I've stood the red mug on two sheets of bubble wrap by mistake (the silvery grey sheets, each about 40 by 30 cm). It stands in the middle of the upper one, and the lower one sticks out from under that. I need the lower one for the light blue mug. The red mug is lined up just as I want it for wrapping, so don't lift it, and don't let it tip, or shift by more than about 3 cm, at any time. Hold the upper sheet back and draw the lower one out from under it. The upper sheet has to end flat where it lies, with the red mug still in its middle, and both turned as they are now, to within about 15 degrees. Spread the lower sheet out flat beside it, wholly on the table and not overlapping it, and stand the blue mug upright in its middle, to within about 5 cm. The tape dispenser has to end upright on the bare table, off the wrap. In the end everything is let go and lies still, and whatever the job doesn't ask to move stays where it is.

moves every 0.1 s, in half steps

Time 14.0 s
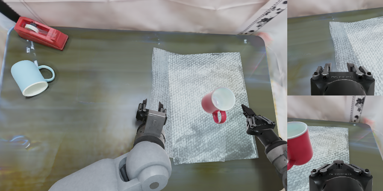C576 R604672281486558580599500517000e599611134 L520671284516576562598497479045e428624198

L494514506
L498508500
hold
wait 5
R500506500 L502508498
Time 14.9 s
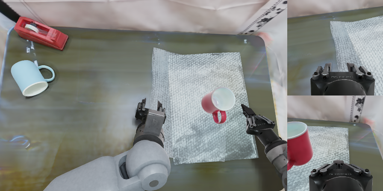C576 R603672282486558580599500517000e599611134 L520672284515576563598498478045e426623201

R498514500 L502516498
R498520500 L502518498e488486529
R500520500 L500520498e484482535
R502520500 L496516504
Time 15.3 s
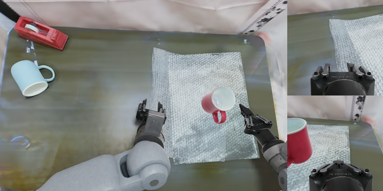C576 R603675282486557581598500517000e598612135 L521675284516576563598498478045e424621205

R500516498 L498514498
R499516492 L496514494
R499518488 L493514490e489488521
R501518486 L493514488e488484525
